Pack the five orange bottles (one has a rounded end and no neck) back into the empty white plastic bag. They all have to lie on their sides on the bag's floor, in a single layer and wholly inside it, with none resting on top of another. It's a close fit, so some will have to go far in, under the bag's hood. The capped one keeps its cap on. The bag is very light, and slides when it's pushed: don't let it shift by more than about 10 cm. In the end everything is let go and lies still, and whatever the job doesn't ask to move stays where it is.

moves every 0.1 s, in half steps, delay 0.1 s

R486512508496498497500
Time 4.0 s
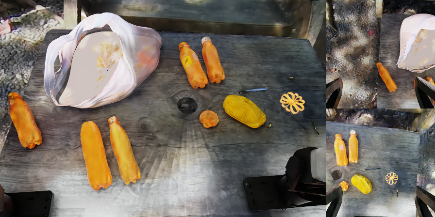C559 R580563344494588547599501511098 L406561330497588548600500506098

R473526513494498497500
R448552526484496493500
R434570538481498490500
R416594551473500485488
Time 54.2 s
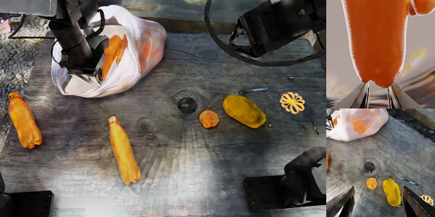C559 R539576329466582546582502557066 L457635347515599497596485476025

L504510523526494506500
L498504517528490501500
L498496517529490495500
L501496513527490492500
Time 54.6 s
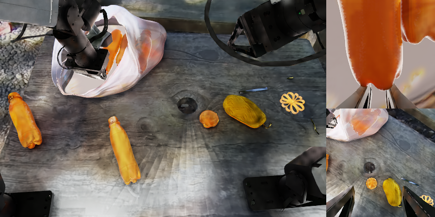C559 R539576329466582546582502557066 L459637353517597515596488475022

L499500510524492489500
L501504518521492488500
L503508526520492487500
L506506531517492489500
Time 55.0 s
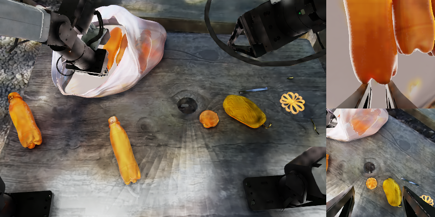C559 R539576329466582546582502557066 L461636357523592533596486474022

L504506532512492493500
L498506522505492497500
L496514509497494499500
L492518502494494501500
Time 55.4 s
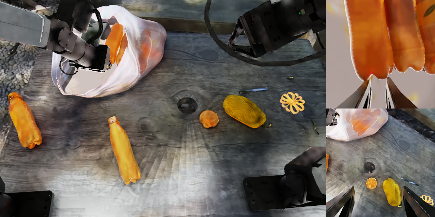C559 R539576329466582546582502557066 L462635362527587542595484474022

L492516502494494501500
L492516502494494501500
L493516504494494501500
L495516503496496500500
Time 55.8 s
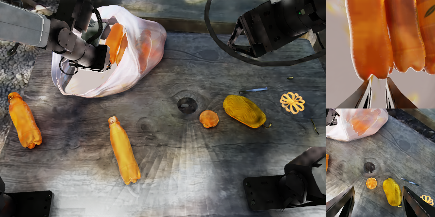C559 R539576329466582546582502557066 L462635362526587542595483475022

L496512502
L499506503
L500500504
L500500504
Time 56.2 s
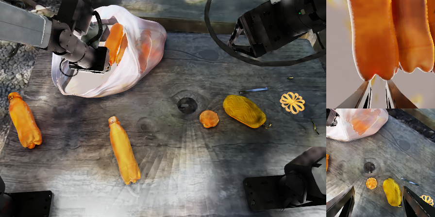C559 R539576329466582546582502557066 L461637361526588540596483476022

L500498504
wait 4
L496482493499496503500
L492464486500494504500
L487436477500490504500
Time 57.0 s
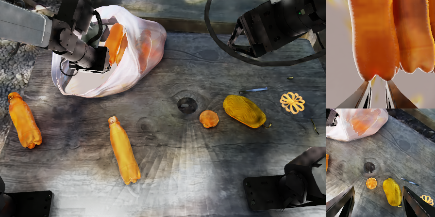C559 R539576329466582546582502557066 L461637361525589539596483477022

L485406476506486503500
L482374460512480505500
L478364439510472506500
L500384400508466507500
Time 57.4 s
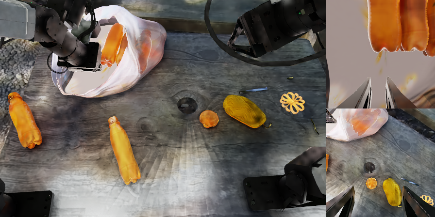C559 R539576329466582546582502557066 L456627353518592536598486486022

L522410374507462508500
L545458354503458510500
L550498347500454512500
L553524352500448512524
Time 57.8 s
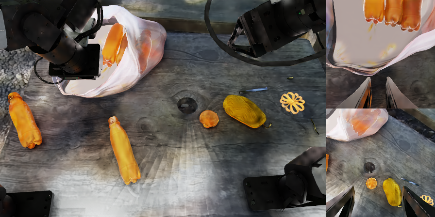C559 R539576329466582546582502557066 L464612332509592538600492497022

L552528355503444510524
L550528367508444507532
L551532376507444505521
L549522398512448500518
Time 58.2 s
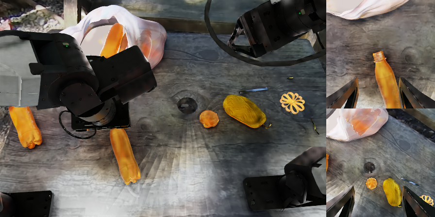C559 R539576329466582546582502557066 L475618305494594534599502513061

L549514411513452495508
L539508430513460495500
L530508442511468496500
L517502468510478497500
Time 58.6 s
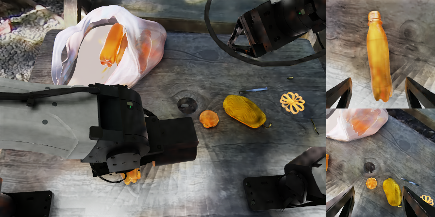C559 R539576329466582546582502557066 L483621289486593534595503530073

L504498486508486498500
L499496498506492499500
L496496500504496500500
L495498498
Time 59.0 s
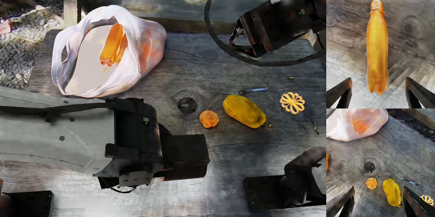C559 R539576329466582546582502557066 L485622286485593534592501538073

L495498498
L495498498
L497498499
hold
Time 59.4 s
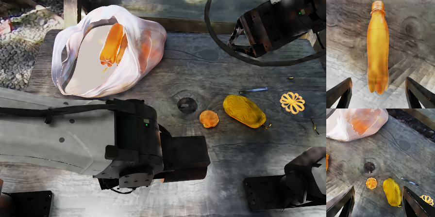C559 R539576329466582546582502557066 L485621286484592535592501539073

hold
hold
hold
L498522496
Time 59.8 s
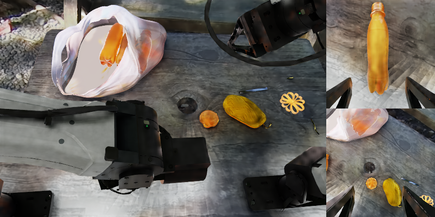C559 R539576329466582546582502557066 L485621286484592536592501538073

L499542494
L496570489
L492588486
L490582485499500507494
L489568488498498505494
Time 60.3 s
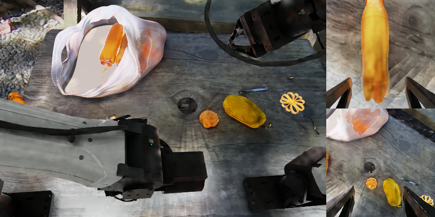C559 R539576329466582546582502557066 L486631285485592536593500538072

L492542493499498503492
L489524497499498503494
L492514498499500503492
L494512497498500501494
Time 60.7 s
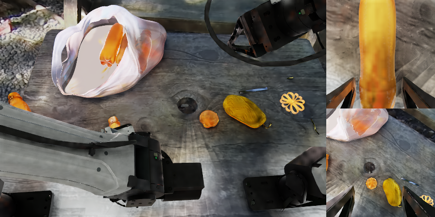C559 R539576329466582546582502557066 L486636284484592537592501538062

L494512497498500501492
L492512498498500501494
L492510498499500503476
L496506497500500500478
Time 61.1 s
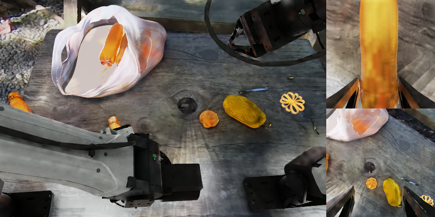C559 R539576329466582546582502557066 L485637284484592537592501538047

L499504498500500500489
L499504498500500500494
L486484508500504504494
L473464517499510507494
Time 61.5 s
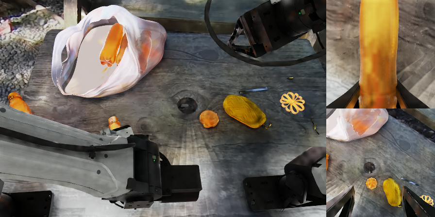C559 R539576329466582546582502557066 L485637284484591537593501538037

L458432532501518511504
L449400544503526510500
L444376568504534507500
L433368582503540510500
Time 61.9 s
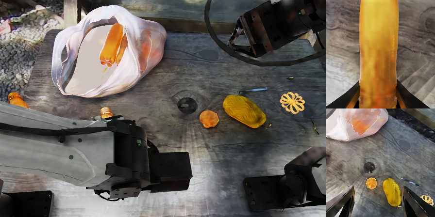C559 R539576329466582546582502557066 L478628287481591537595508531037

L425382608499548510500
L429396624496554509500
L431424643489560513500
L433444651482568517500
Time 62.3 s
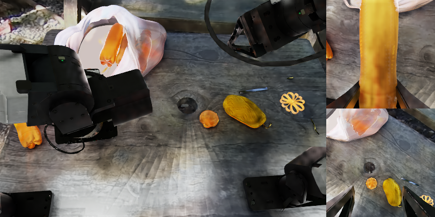C559 R539576329466582546582502557066 L464613304482591537598511518037

L449476652477570517500
L462498647476572515500
L480522625478564514500
L490528610483552511500
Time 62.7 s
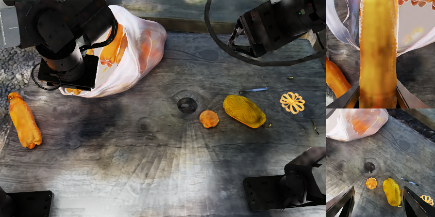C559 R539576329466582546582502557066 L453612330483594530598520494037

L501522584492538507500
L503514567497526504500
L503496542502516499500
L504484532505510497500
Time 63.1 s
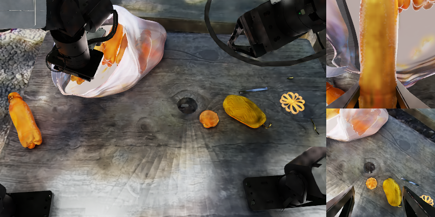C559 R539576329466582546582502557066 L452620340482595526594524477037

L505478525506506494500
L505476522506504494500
L504476520506502494500
L504476520506500494500
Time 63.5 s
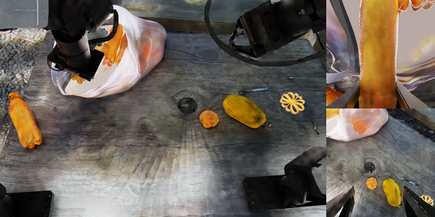C559 R539576329466582546582502557066 L452620342482595526593525473037

L502482517504500495500
L500488509
L502494504
L501496502
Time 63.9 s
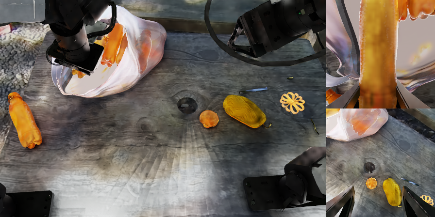C559 R539576329466582546582502557066 L453618344484595528594523474037

hold
hold
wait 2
L500506521506502499490
L500514546510504497490
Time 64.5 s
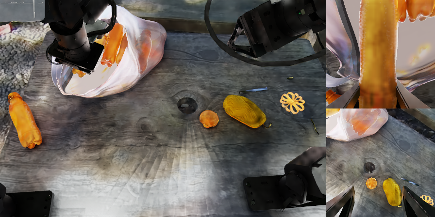C559 R539576329466582546582502557066 L453618345485595528594523474037

L495530565514502501490
L487546567513498507490
L483552555511494512490
L478550544513492516490
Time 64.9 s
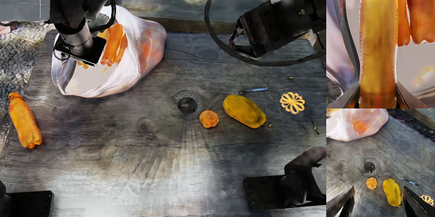C559 R539576329466582546582502557066 L453622356487592537594523476036

L476546531512490518490
L474548519513490523490
L472554504510488526490
L472556495508488527490
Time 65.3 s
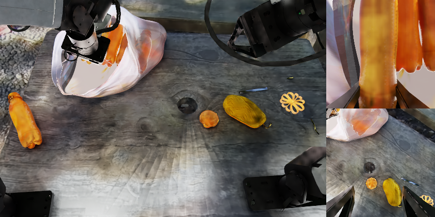C559 R539576329466582546582502557066 L452626364481587546594530482036

L474548494507488526490
L481538494506490524490
L484530491505492522490
L486526487503494519490
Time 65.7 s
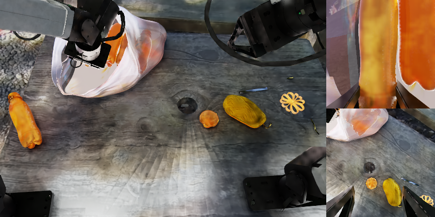C559 R539576329466582546582502557066 L449631366471582549591539488036

L490522485503494514490
L491522484501496511490
L490526482498496508490
L492530482498496508490
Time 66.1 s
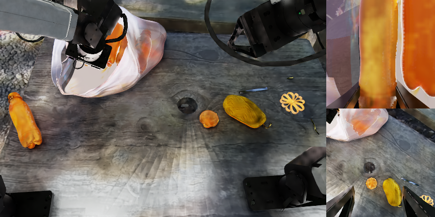C559 R539576329466582546582502557066 L449631366468580551590543490036

L492532482498498508490
L494534481497498506490
L494532481497498506490
L494528481497498506490
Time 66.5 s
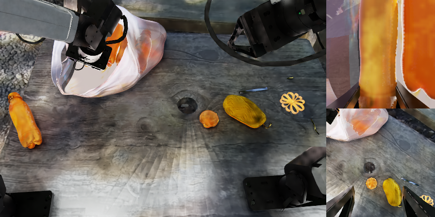C559 R539576329466582546582502557066 L448632366467580551590543490036

L494526481497498506514
L494526481497498506510
L494524481497498506506
L494526481497498506500
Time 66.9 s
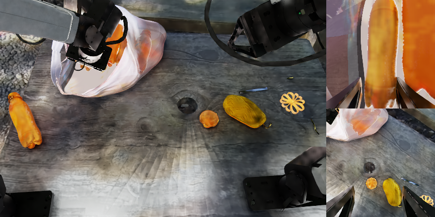C559 R539576329466582546582502557066 L448632366467580551590543491047

L496520484497498506500
L500512491
L502508495
L504506495
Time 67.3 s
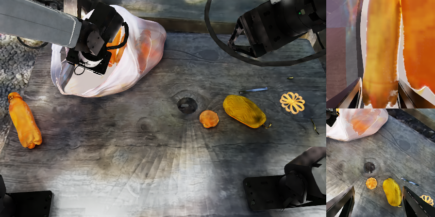C559 R539576329466582546582502557066 L447634365464579550588546492046

L504506495
L504504498
hold
hold
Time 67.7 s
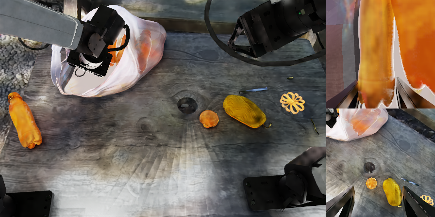C559 R539576329466582546582502557066 L447635364463579549588546491046

hold
hold
hold
L498500488496500489500
L496502472490498478500
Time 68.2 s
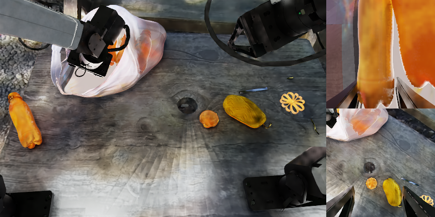C559 R539576329466582546582502557066 L448635364464579549588546491046

L496504455487498468500
L496504443483496461500
L493504442483496461495
L494502448484498463495
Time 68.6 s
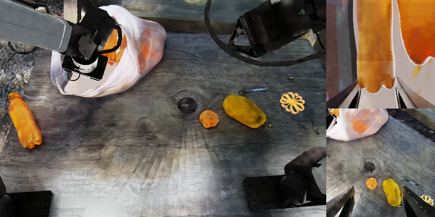C559 R539576329466582546582502557066 L447636358473585545593535490045

L497502461486498475490
L497508470487498484492
L499508489487498501483
L501508502484500509487
